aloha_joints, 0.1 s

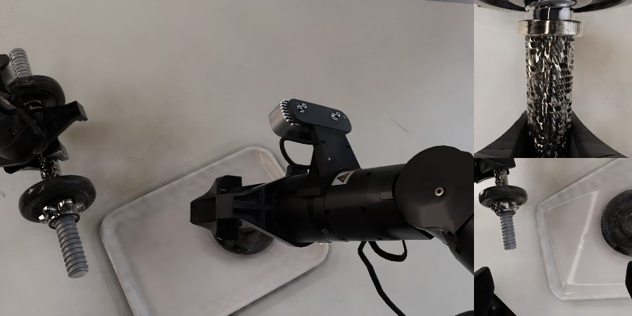R joints 22 93 -62 52 41 -18, 292 -2 167, 17 67 -72, 29 -73 -61, 100. L joints -3 108 -67 -14 39 -21, 394 268 53, 22 -13 -97, 46 -86 22, 23. Camera 92 -18 647, 48 5 -88, 11 -99 0
[-0.057, 1.877, -1.164, -0.242, 0.689, -0.371, 0.23, 0.392, 1.620, -1.077, 0.901, 0.711, -0.321, 1.00]

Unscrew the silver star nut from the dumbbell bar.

[-0.044, 1.873, -1.141, -0.301, 0.664, -0.437, 0.00, 0.419, 1.744, -1.202, 0.981, 0.782, -0.330, 1.00]
